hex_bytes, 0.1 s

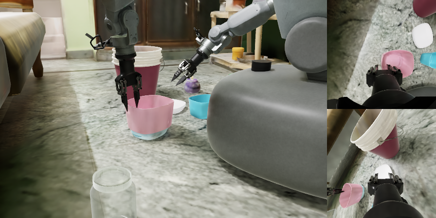R 57 329 1403, -69 72 -11, 47 56 68, 49. L -111 323 1001, 7 100 5, 74 -9 67, 40. Camera 448, 0 32 95, 100 0 0

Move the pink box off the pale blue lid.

80080080080080080080B7FA800824800800800962
